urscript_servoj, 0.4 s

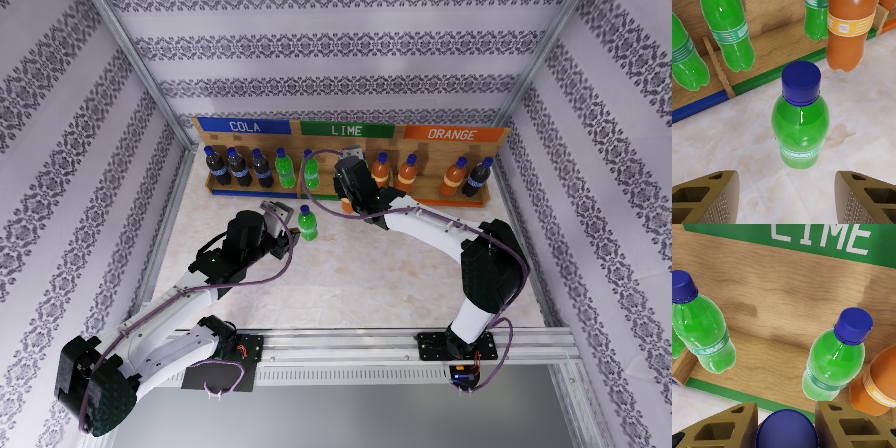R joints 41 101 76 -8 27 14, 426 -27 194, 85 16 -50, 20 -98 4, 28. L joints -30 55 34 -11 -1 2, 278 139 161, 73 -41 -55, -52 -85 -5, 47. Camera -104 1 848, 49 1 -87, 0 -100 -1
servoj([0.7187, 1.7650, 1.3226, -0.1474, 0.4638, 0.2490]) # right
rq_move(182) # right
servoj([-0.5168, 0.9655, 0.5852, -0.1855, -0.0247, 0.0427]) # left
rq_move(129) # left

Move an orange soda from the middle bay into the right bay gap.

servoj([0.5808, 1.5348, 1.1185, 0.0001, 0.4331, 0.2113]) # right
rq_move(255) # right
servoj([-0.5338, 1.0250, 0.5923, -0.0184, 0.0008, -0.0031]) # left
rq_move(128) # left
